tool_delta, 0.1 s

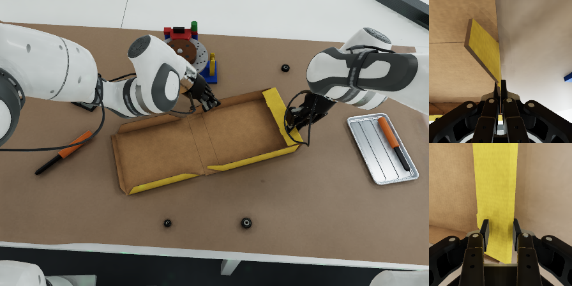R 267 786 492, -32 94 -12, 89 35 29, 32. L 35 800 593, 56 82 15, -26 0 97, 4. Camera 837, 3 87 49, 100 -4 0

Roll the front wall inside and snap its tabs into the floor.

R502490508498502501501 L500500500500500500496
